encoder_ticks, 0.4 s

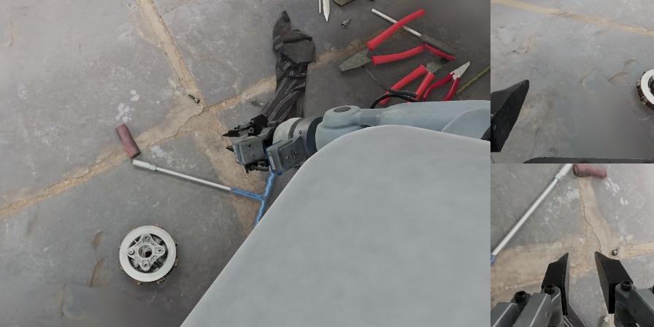R joints -89 46 11 100 -14 -15 -6, 358 -274 114, 67 17 -72, 70 -49 53, 24. L joints 115 -74 -29 -123 -10 14 -1, 295 202 237, 80 -14 -58, -16 -99 1, 101. Camera 88 28 1203, 19 -25 -95, -80 -61 0
1032,2576,2171,3180,1887,1881,1979,24,3360,1208,1718,645,1935,2213,2040,101

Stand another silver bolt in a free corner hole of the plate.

1029,2518,2185,3195,1858,1802,1951,24,3360,1208,1718,645,1935,2213,2040,101
